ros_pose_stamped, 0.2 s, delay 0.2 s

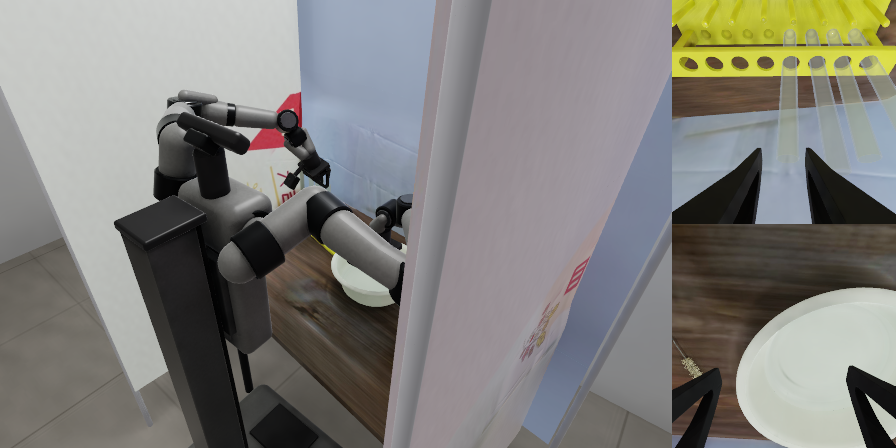R 307 -193 167, 0 -2 -100, 4 100 -2, 89. L 491 162 225, 41 -11 -91, 26 97 0, 30. Camera -433 -666 909, 63 53 -56, 64 -77 0
right_pose: {position: {x: 0.3073, y: -0.1933, z: 0.1673}, orientation: {x: 0.019, y: 1.000, z: -0.011, w: 0.000}}
right_gripper: {position: 0.0889}
left_pose: {position: {x: 0.4913, y: 0.1616, z: 0.2246}, orientation: {x: 0.129, y: 0.968, z: -0.027, w: 0.214}}
left_gripper: {position: 0.0302}

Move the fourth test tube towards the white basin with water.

left_pose: {position: {x: 0.4986, y: 0.1607, z: 0.2155}, orientation: {x: 0.129, y: 0.968, z: -0.028, w: 0.213}}
